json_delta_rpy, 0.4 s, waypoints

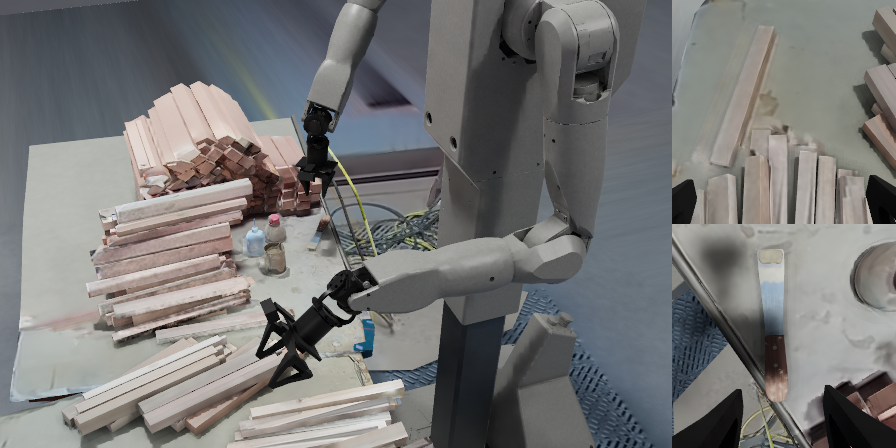R 274 -453 141, 8 10 -99, 81 -59 1, 44. L 605 285 261, 79 6 -61, -2 -99 -12, 90. Base. Camera 836 1334 1315, -27 -78 -56, -94 33 0

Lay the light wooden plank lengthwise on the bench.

{"right": {"position": {"x": 85.1, "y": 120.2, "z": 27.3}, "rotation": {"roll": 8.7, "pitch": -8.0, "yaw": -16.2}, "grip": 0.42}}
